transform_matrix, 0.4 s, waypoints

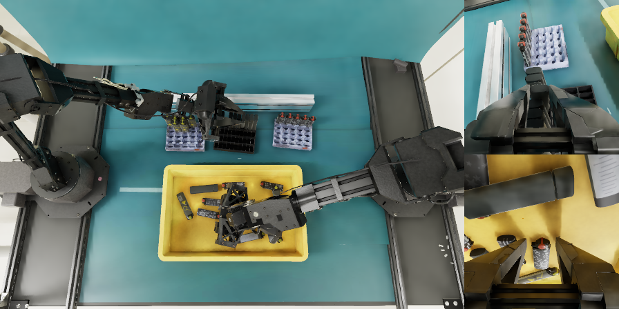R -98 45 15, 7 34 -94, -98 21 0, 31. L 161 -8 96, -4 -92 -38, -97 12 -19, 20. Camera -158 24 806, 29 -1 -96, 0 -100 1
right matrix: -0.194 -0.978 0.074 -0.098 -0.919 0.207 0.336 0.045 -0.344 -0.003 -0.939 0.015; gripper: 0.031
left matrix: -0.222 -0.974 -0.041 0.161 -0.360 0.121 -0.925 -0.008 0.906 -0.191 -0.378 0.096; gripper: 0.020

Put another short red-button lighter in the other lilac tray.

right matrix: -0.195 -0.978 0.078 -0.099 -0.919 0.210 0.334 0.044 -0.343 -0.006 -0.939 0.012; gripper: 0.032
left matrix: -0.149 -0.986 -0.071 0.163 -0.377 0.123 -0.918 -0.009 0.914 -0.110 -0.390 0.094; gripper: 0.004
